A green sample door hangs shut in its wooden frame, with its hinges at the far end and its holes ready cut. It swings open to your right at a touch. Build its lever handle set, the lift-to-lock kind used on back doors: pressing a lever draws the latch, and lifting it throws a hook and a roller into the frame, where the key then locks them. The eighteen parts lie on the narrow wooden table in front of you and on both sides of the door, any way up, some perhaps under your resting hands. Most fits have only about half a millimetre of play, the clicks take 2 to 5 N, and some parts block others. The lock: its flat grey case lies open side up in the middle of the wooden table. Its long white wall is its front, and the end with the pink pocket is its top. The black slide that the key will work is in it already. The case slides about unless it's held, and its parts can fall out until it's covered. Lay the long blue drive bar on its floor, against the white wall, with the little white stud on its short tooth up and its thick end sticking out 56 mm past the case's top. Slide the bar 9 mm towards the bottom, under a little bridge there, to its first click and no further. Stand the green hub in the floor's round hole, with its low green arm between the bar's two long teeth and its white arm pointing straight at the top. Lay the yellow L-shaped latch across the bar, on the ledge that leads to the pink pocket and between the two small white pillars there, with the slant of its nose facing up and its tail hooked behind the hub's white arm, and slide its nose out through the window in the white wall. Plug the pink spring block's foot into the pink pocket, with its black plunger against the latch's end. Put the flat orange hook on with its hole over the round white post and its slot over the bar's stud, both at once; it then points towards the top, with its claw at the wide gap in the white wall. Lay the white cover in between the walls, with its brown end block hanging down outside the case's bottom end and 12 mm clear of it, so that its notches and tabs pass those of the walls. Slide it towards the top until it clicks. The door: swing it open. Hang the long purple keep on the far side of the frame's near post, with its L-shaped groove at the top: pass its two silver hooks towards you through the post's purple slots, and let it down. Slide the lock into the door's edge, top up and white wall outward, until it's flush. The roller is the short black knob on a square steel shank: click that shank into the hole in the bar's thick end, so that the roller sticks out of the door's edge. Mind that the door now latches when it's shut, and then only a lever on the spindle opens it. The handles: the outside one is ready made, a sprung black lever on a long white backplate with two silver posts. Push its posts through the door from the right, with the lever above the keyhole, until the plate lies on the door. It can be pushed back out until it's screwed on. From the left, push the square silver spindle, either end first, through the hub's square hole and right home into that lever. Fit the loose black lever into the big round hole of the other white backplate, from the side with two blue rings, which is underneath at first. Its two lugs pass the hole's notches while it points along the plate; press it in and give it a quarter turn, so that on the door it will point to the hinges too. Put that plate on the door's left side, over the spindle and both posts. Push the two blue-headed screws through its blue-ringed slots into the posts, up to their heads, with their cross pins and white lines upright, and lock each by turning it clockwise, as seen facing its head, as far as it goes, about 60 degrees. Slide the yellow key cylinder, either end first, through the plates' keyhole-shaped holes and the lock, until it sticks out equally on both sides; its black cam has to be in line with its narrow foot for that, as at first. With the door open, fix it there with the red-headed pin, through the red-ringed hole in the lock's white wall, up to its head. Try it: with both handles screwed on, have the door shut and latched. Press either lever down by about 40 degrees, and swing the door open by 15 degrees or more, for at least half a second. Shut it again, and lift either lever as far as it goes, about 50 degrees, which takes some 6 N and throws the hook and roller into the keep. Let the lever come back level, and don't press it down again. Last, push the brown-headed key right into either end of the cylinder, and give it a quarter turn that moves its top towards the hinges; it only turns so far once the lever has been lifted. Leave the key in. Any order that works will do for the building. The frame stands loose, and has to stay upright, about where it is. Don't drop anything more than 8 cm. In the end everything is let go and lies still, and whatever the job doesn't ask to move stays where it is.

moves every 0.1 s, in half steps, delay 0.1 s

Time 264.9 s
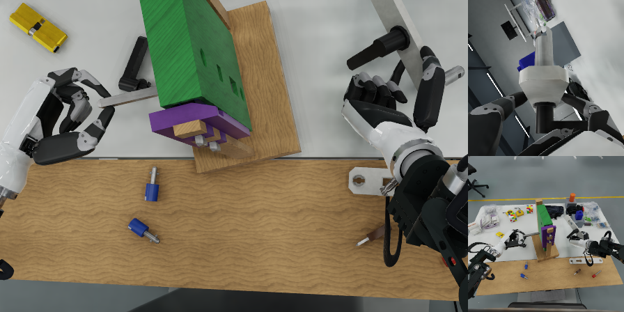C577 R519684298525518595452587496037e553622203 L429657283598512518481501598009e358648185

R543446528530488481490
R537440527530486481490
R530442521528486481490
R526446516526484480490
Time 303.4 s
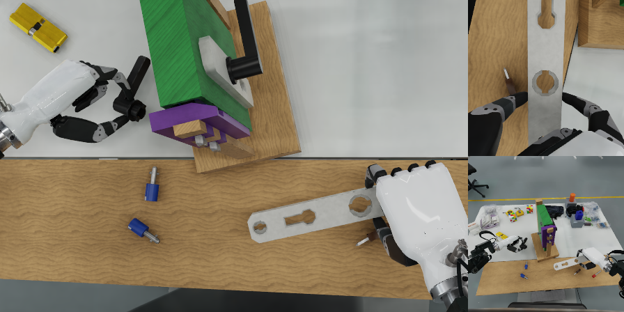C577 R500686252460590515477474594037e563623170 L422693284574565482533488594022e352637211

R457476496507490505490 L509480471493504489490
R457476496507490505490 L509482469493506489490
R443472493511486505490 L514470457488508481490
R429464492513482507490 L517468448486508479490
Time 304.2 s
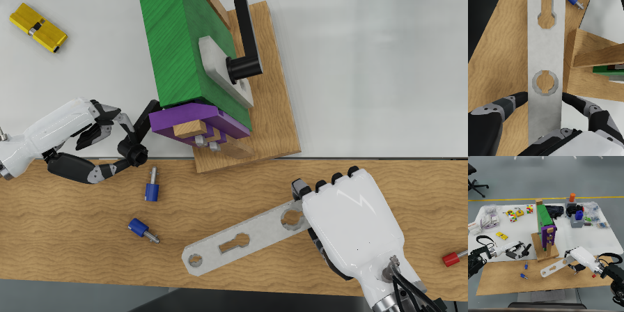C577 R479676249451586516463462585037e560627173 L427683268584543466540494591022e347635205

R456474498509490505490 L509480469493504489490
R455476496509490505490 L509480469493506489490
R443472493509484505490 L514470459488508481490
R431462492511482507490 L517468448486508479490
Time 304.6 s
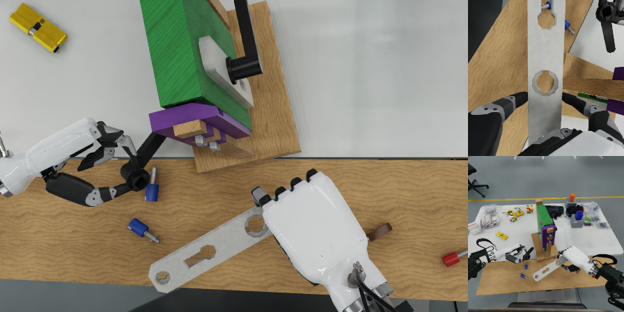C577 R469672247447583516457457579037e558630176 L429677260586530459544496590022e346635202

R457474496509490505490 L511482469493506489490
R455474494507490505490 L511480469493506489490
R443470491509484505490 L516470458488506483490
R435464492511484507490 L516470454488506483490
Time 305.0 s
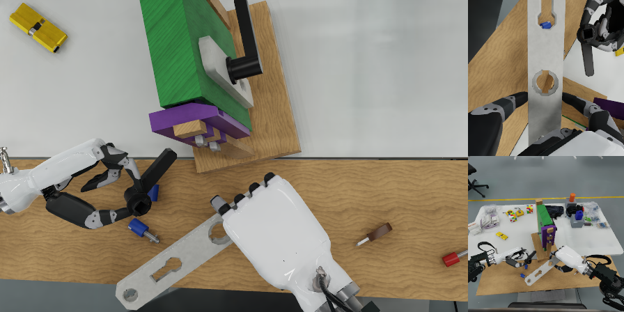C577 R459666246442580516451451572037e555633179 L432672252587518453548498588022e345635199

R457474496509490505490 L511480471493506489490
R464478497507490505490 L509484485497502494490
R465480495506490503490e493500529 L509482491
R468482497506492503490e493498529 L507484493
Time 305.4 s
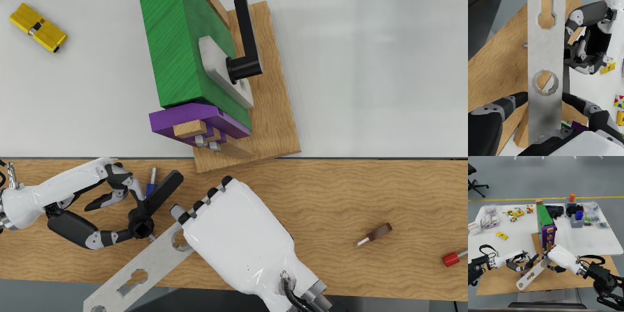C577 R450663244439578515448446566037e552635183 L434669247586512451550498587022e345635197

R476480502506494503490 L506486495
R480486502504494502490 L506490497
R482490500 L504492500
R486492499502496502490 L502492500
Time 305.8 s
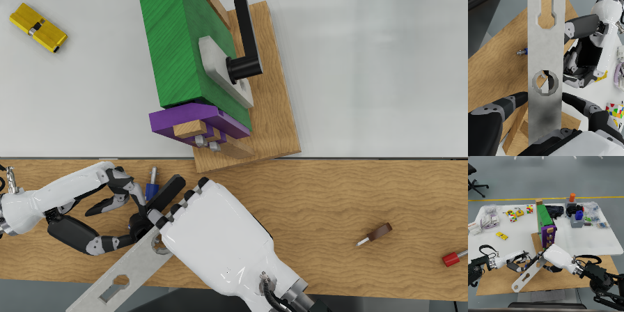C577 R446660244437577515446444563037e550635187 L435667246586512451550498587022e344635196

R488492497 L502492500500500498490
R488492499504498502490 L504492500e505508493
R488492499504496500490e500492520 L504492500e505508491
R488492499e500490522 L504494500
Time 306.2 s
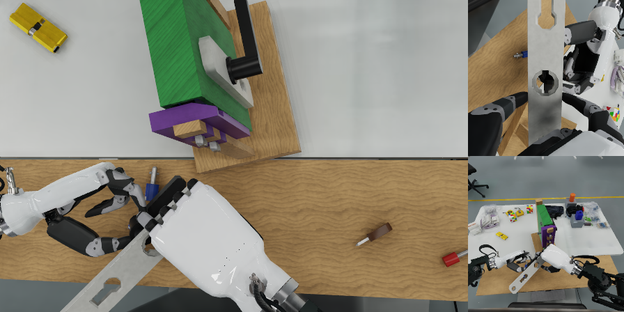C577 R443659243436576514445443561037e549636188 L435666245586511451550498587022e344635195

R496492504 L502496500
R498496500
R498496500
R498496500
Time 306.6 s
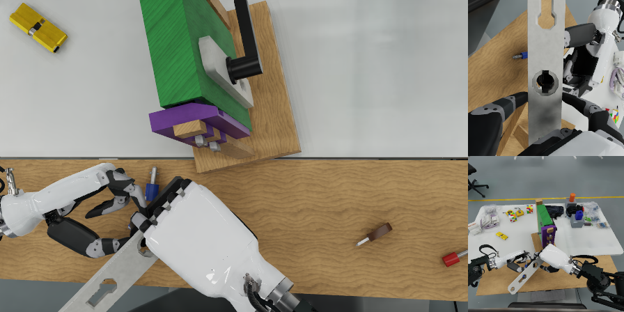C577 R443659244437576515445442560037e549635190 L436665245586511451550498587022e344636195

R498496500
R498496500
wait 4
L504498500498502500490
L506494497498506500490
L508492497500506500490
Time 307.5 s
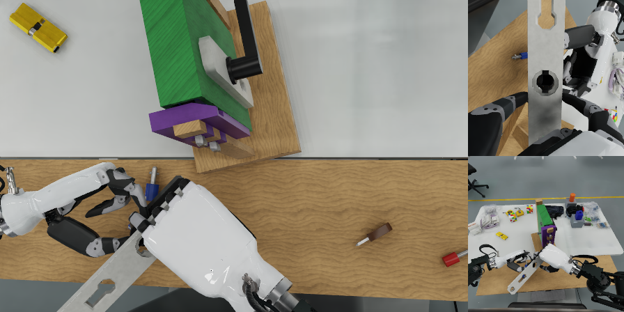C577 R443658244436576515445442560037e549635190 L436665245585511449551499586022e344635195

L510492497500506500490
L506496497
hold
hold
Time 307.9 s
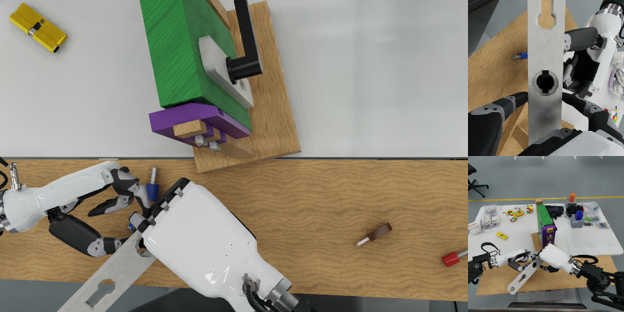C577 R443658244436576515445442560037e549635190 L437664245584511447553499585022e345635197

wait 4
L500500498
hold
L502498498
L502498496
hold
hold
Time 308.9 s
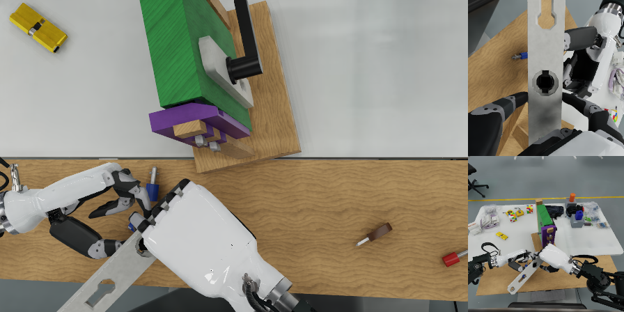C577 R443658244436576515445442560037e549635190 L438663244584511447554499584022e345635196

L500498500
hold
hold
L502496500
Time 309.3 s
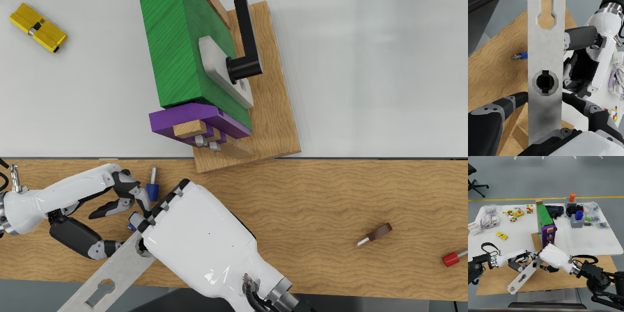C577 R443658244436576515445442560037e549635190 L438663244584511447554499584022e344635196

L502496500
L502496498
L502494498
L504492498e505506491
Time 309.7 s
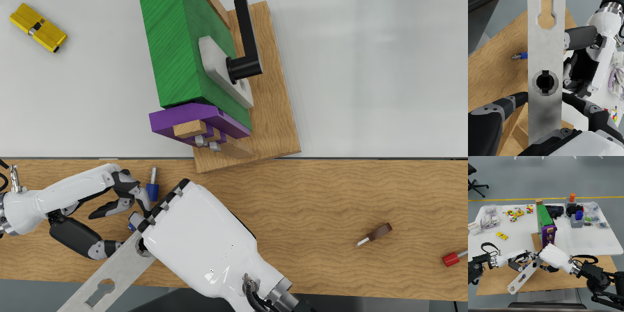C577 R443658244436576515445442560037e549635190 L438663244584512447553499585022e344635196

L504492498e505508491
L506492497
L506490495
L500500500500500500490
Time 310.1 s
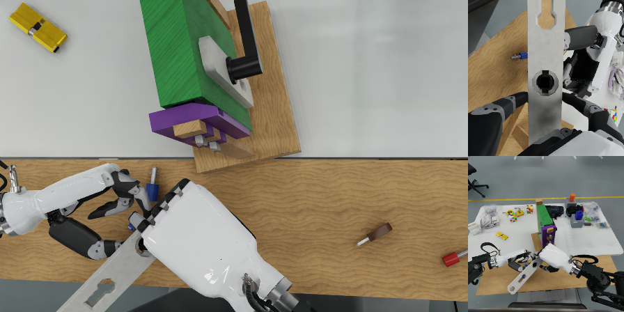C577 R443658244436576515445442560037e549635190 L438663244584512447553500585022e345636195

hold
hold
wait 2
L498500500
hold
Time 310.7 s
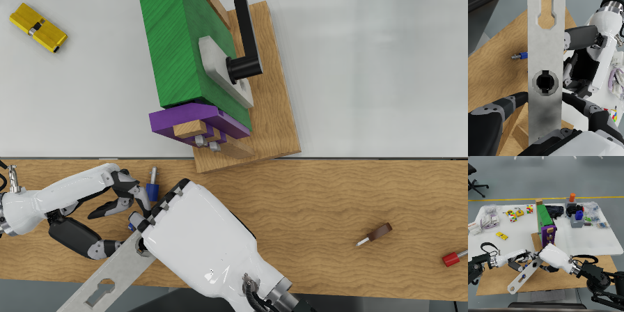C577 R443658244436576515445442560037e549635190 L438663244584512447553500585022e345636195

L498500502502500498490
L498498502
L500500500
L500498500
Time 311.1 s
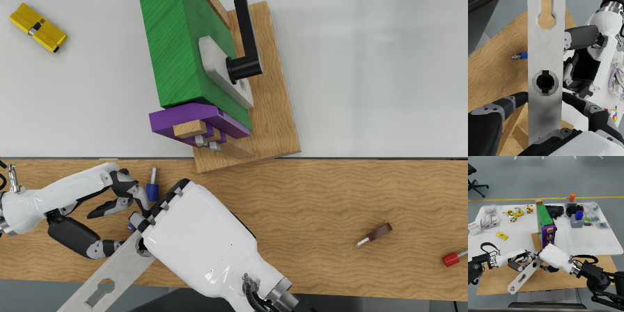C577 R443658244436576515445442560037e549635190 L437663245584511447553498585022e345636195

L500498500
L500498500
L502496500
L502496500
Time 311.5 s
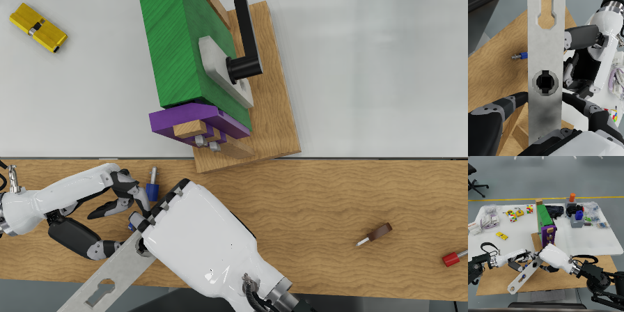C577 R443658244436576515445442560037e549635190 L438662244584511447553499585022e345636195

L500496500
L500496500
L500496500
L500496500
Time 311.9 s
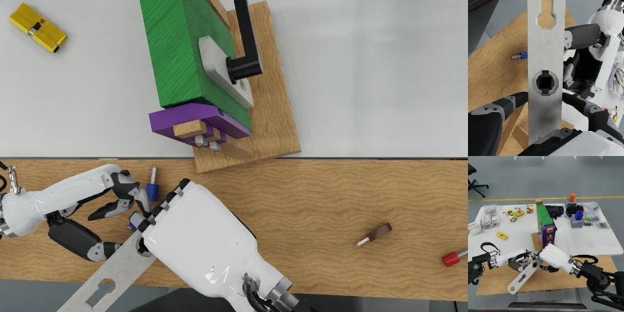C577 R443658244436576515445442560037e549635190 L438661244584511447553498584022e345636195

L500496500
L500496500
L502496500e503506492
L502496500e505506491
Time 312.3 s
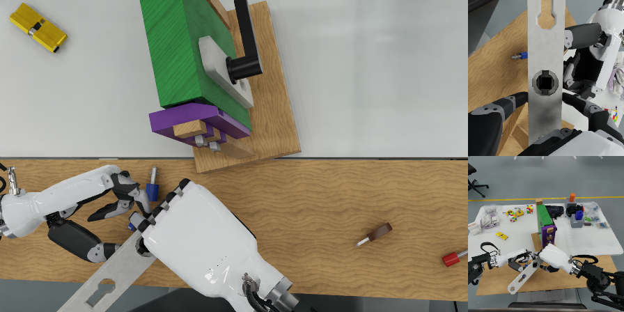C577 R443658244436576515445442560037e549635190 L438661244584512447553499585022e345636194

L502494498
L502496498
L502496500
L502496500
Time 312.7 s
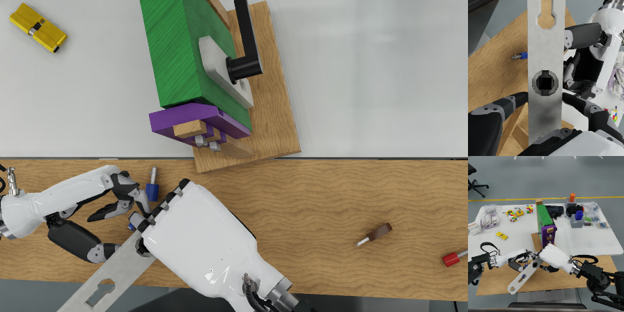C577 R443658244436576515445442560037e550634191 L439661244584512448553499585022e345636194

L502496500
L502496500
L502496500
L502496500
L502496500
R500500500506488495490 L500498500498506502490
R498498502513478491490 L500498500494510505490
R499496506515474489490 L502498504494512505490
R498496504515474489490 L502498504494512505490
R499496506517474488490 L500498504492512505490
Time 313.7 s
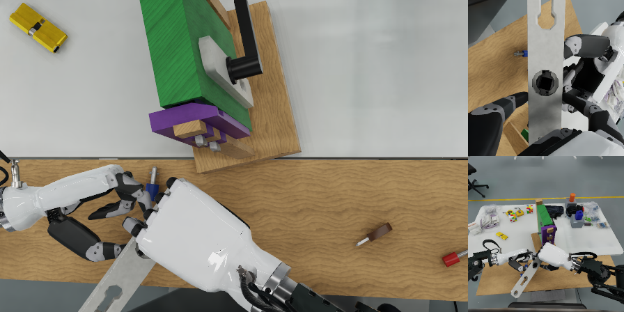C577 R442658244439579511432441544037e551630196 L439661243579512440560505580022e346636198

R496496504517474488490 L500498504493512507490
R497496506515476487490e500464544 L500498504495512507490
R497496506515476487490e498462544 L500498504494512505490
R497494508517474488490 L503496506494512503490
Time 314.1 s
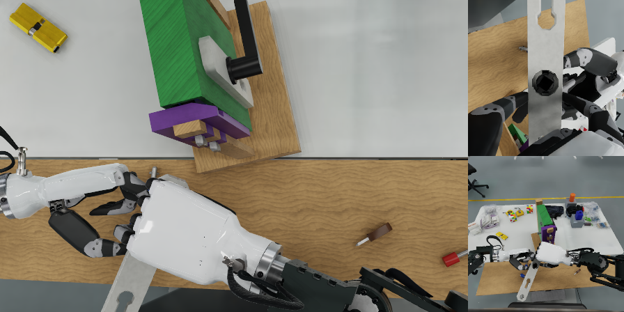C577 R441658243445583508420444524037e551625203 L439661243572512432567512573022e346634205

R499496506517474488490 L503496506494512505490e502480542
R497496506517474488490 L502496504494512505490e498474542
R495496507517474488490 L500496504494512505490
R494496505517476488490 L500496504492512505490
